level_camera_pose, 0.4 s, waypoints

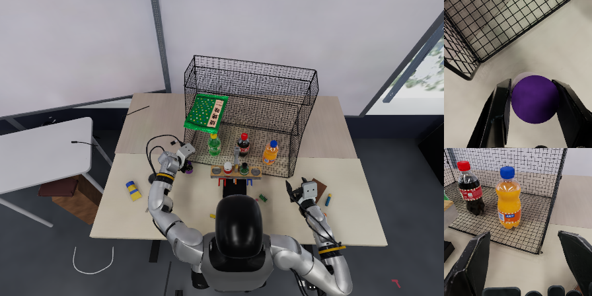R 281 869 420, -20 25 95, 98 1 20, 62. L -154 949 539, 36 87 34, 68 1 -74, 35. Camera 1027, 0 83 55, 100 1 0
R570717355480525595598501520062 L462737385536587534568501426035

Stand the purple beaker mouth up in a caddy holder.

R566717354468524591594514530063 L467721371564561546550513414000
